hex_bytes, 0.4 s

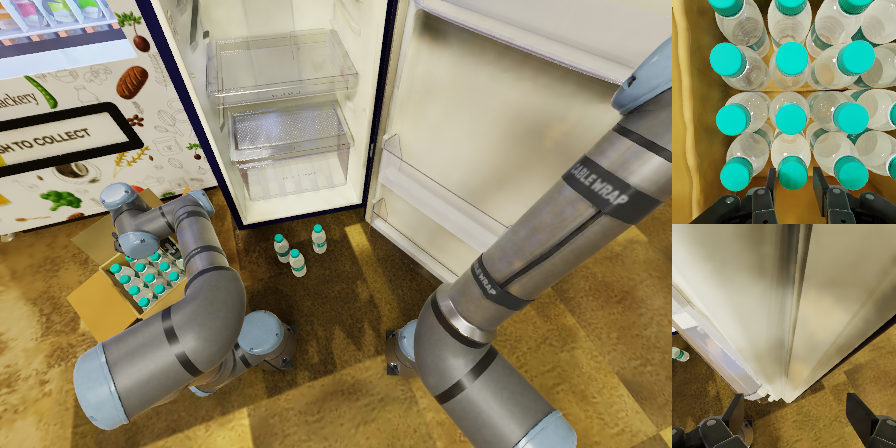R 463 364 305, 2 88 48, 100 2 -7, 88. L -538 905 452, 0 100 0, -76 0 65, 36. Camera 1087, -1 85 53, 100 1 0

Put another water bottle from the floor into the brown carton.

8008008008008008000009BCABA355800801AA3673
